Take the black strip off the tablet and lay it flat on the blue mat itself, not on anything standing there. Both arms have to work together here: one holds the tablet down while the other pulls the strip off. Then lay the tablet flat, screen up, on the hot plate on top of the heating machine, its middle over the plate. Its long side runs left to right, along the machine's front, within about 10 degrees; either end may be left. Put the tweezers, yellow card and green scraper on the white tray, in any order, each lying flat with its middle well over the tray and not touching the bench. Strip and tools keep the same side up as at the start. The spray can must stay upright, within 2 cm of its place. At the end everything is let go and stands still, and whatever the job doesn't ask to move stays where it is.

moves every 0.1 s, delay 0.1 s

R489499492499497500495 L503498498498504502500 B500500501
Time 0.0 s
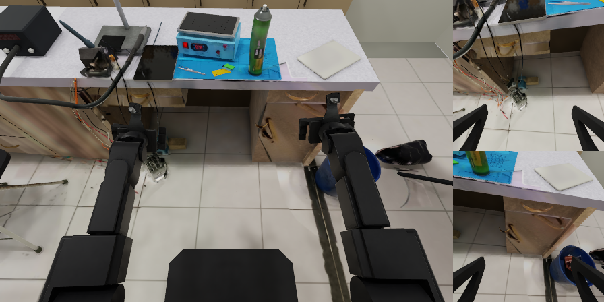C560 R575623355507550586599484501099e583604236 L438630351488555582599516503099e434604234

R477499484497494500494 L506495497496507503500
R462497472496489500486 L509489496495511505488
R455497465495487500490 L510484495494514506488
R450494462495486501483 L513482494494517507484
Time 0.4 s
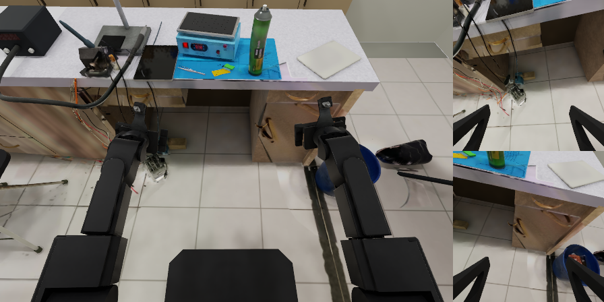C560 R564623346498556583598483514083e583604231 L442629348497563577597520487086e429602234

R448492462496485501489 L513481494493518508491
R447491462496485501483 L514479496493518509486
R447492461495485501489 L514476499494518508491
R446491461495485502482 L516478498494519508486
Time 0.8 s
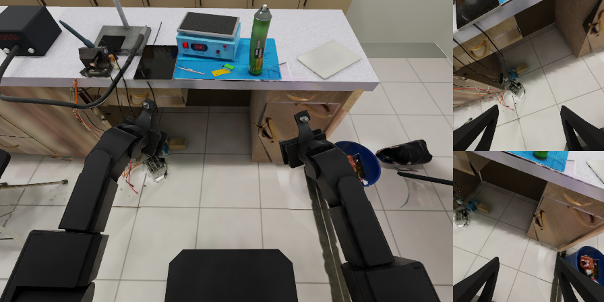C560 R546622332483563575592484535059e582604224 L449624344510574567587526459067e420598238

R445491461495484502489 L514480497493519509491
R445492461494484502483 L514481496492519508486
R446492461494485502490 L513480497493518508491
R445491461495485503483 L513481497493518508486
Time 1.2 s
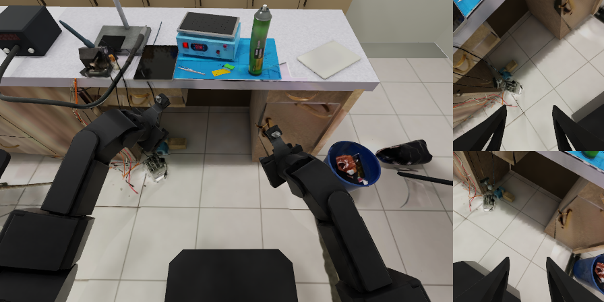C560 R526620317468570564583488555036e580605220 L455619341518584552570526433048e414592247

R445492459494485503489 L515483496493518508491
R447493459494485502483 L513484497493517508487
R447492461494486502490 L512486496493516507492
R452493465495487502489 L508489498494513507489e484476527
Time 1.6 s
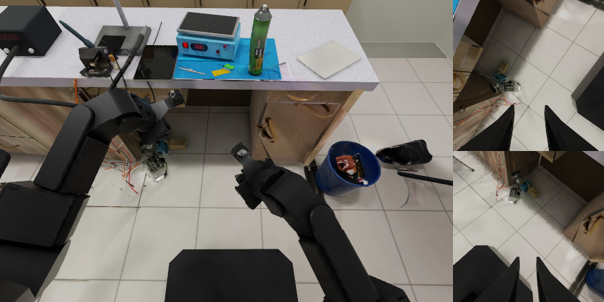C560 R507619302456575549570494571013e574606219 L462612338521590537547524415030e410586257

R456493468495489503495 L506493498494511506494e482473526
R468495475496491501491 L499496498495509507493
R473495479497493502500 L501497499496506505500
R484496489499497502500 L502500499498503502500e493487511
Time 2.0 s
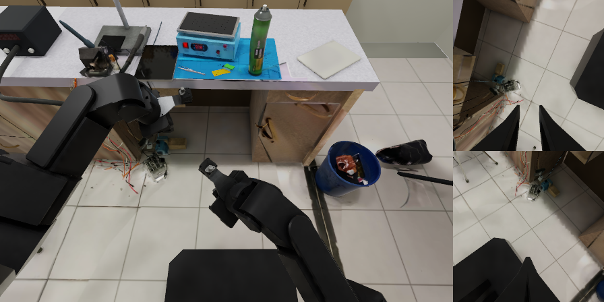C560 R494617292450577539560498580000e569606219 L465609336520594528533520408020e406579265

R492498494e499500501 Le492489507
R497499496e502500502 L494501501
R497498497 L497499502
L499499502
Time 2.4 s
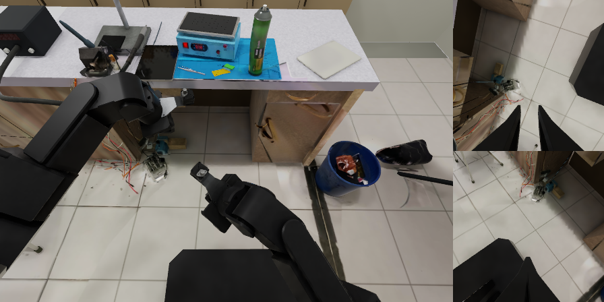C560 R492617290449577538559499580000e568607219 L465610336519594527532520407020e404577267

L499499502
hold
hold
hold
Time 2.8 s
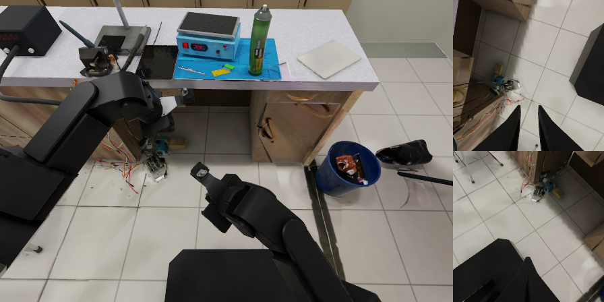C560 R491617290449577539559499580000e568607219 L465609336520594527532520407020e404577267

B505501500
B510503500
B514504500
B518506500
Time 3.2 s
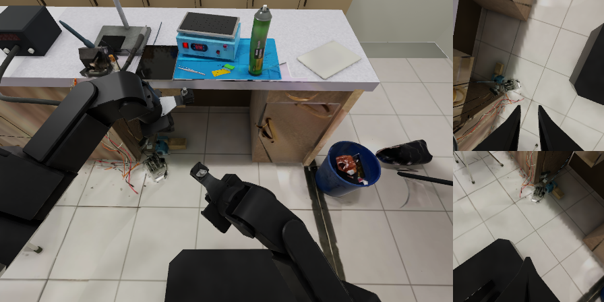C560 R491616291448577538559499580000e568607220 L465609337519594527532520408020e404577268

B519507500
B520507500
B520507500
B520507500
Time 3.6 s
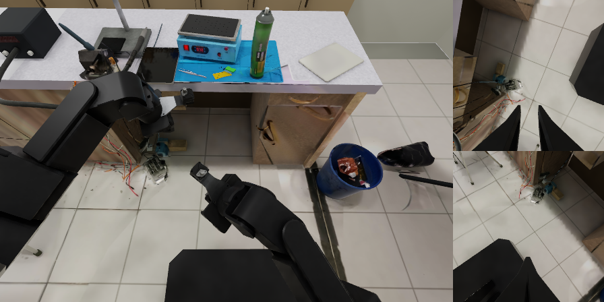C560 R488618288448577538559500581000e564608217 L461611334519594527533520408020e400578264

B520507500
B520507500
B520507500
B520507500
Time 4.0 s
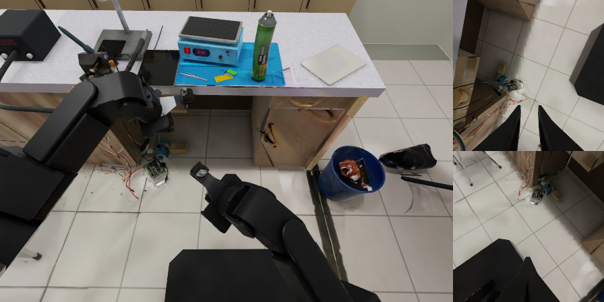C560 R487619289448577538559500581000e564609218 L461612335519594527532520408020e400579266

B519507500
B519507500
B519507500
B520507500
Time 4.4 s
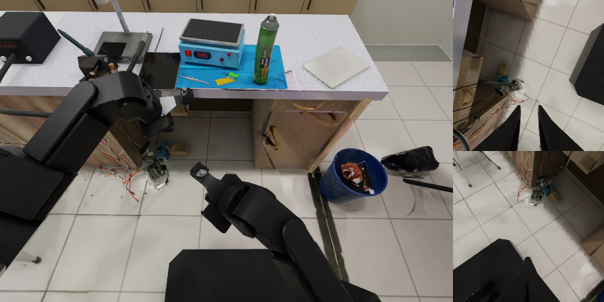C559 R489618286448577538559500581000e566608215 L462611332519594527533520408020e402579262

B520507500
B520507500
B520507500
B520507500
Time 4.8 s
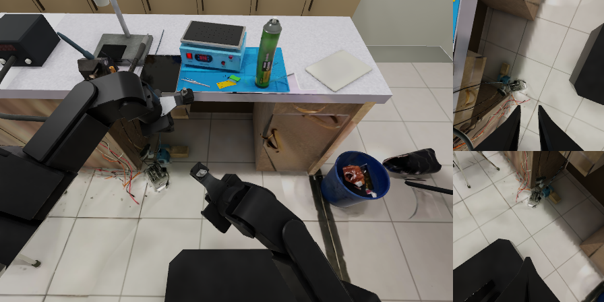C560 R490618289448577538559500581000e567608218 L463611335519594527533520408020e402578265

B519507500
B519507500
B519507500
B520507500
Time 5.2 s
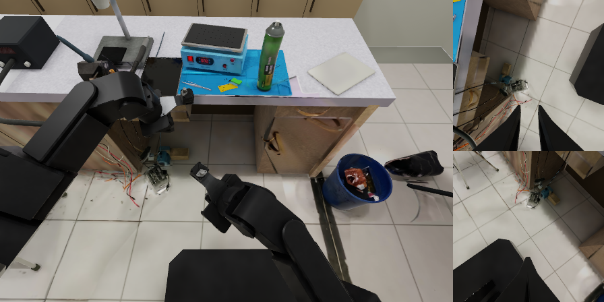C560 R487619288449577539560500580000e564609216 L461612334519594527532520407020e400579265

B520507500
B520507500
B520507500
B520507500
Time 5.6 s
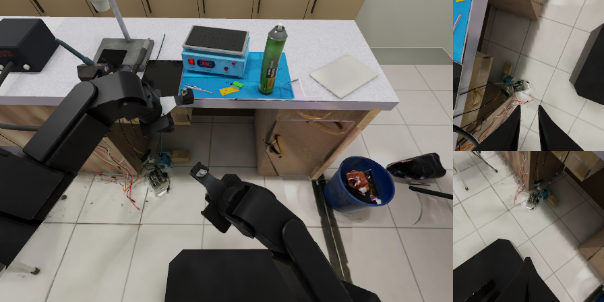C560 R489620289448577538559500581000e566611218 L462613335519594527533520408020e402581266

B520507500
B520507501
B520507500
B519507500
